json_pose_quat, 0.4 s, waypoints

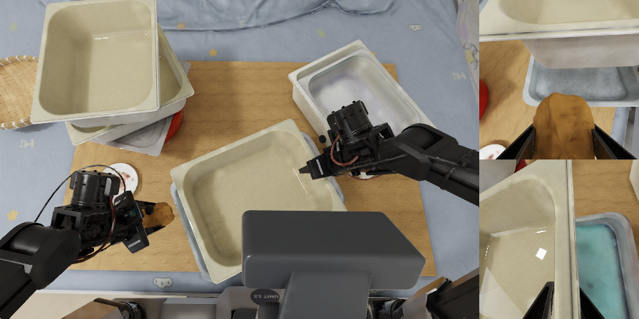R 319 -111 205, 4 45 -89, 37 -84 -40, 16. L 210 243 201, 18 -37 -91, -91 -42 -1, 45. Camera 178 52 763, 29 0 -96, -1 -100 0
{"right": {"position": [0.319, -0.111, 0.205], "rotation": [0.221, -0.957, -0.179, -0.064], "gripper": 0.016}, "left": {"position": [0.210, 0.243, 0.201], "rotation": [0.109, 0.823, -0.529, 0.177], "gripper": 0.045}}

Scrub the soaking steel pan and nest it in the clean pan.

{"right": {"position": [0.320, -0.107, 0.215], "rotation": [0.233, -0.952, -0.181, -0.077], "gripper": 0.000}, "left": {"rotation": [0.109, 0.822, -0.529, 0.177], "gripper": 0.028}}
